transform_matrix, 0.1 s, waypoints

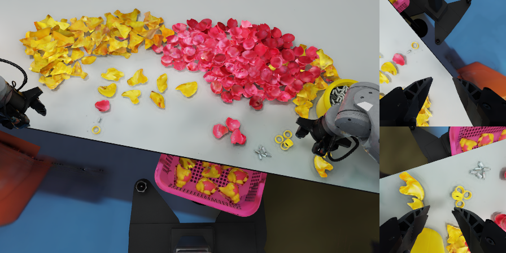R 355 -351 61, -1 3 -100, 48 88 2, 53. L 389 457 132, 0 0 -100, -64 76 0, 43. Camera 129 1 853, 32 1 -95, 1 -100 -1
right matrix: -0.879 0.477 -0.005 0.355 0.477 0.879 0.029 -0.351 0.018 0.023 -1.000 0.061; gripper: 0.053
left matrix: -0.765 -0.644 -0.002 0.389 -0.644 0.765 0.005 0.457 -0.001 0.005 -1.000 0.132; gripper: 0.043

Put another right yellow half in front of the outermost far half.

right matrix: -0.883 0.469 -0.013 0.330 0.469 0.883 0.019 -0.393 0.020 0.011 -1.000 0.060; gripper: 0.052
left matrix: -0.764 -0.645 -0.001 0.389 -0.645 0.764 0.005 0.457 -0.002 0.004 -1.000 0.132; gripper: 0.042
